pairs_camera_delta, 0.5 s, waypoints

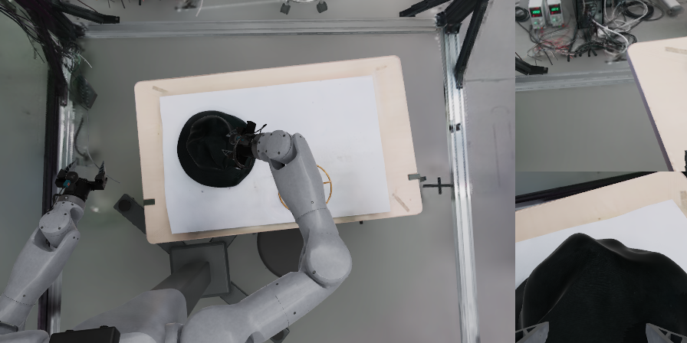R -94 -87 1176, -68 -13 72, 28 -95 9, 43. L -533 -23 1223, 2 -75 66, 100 5 2, 83. Camera 1391, 0 -10 -100

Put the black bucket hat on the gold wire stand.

R: position x=-59 y=-10 z=+65 rotation rx=+0.3 ry=+0.0 rz=+0.1 grip=-1
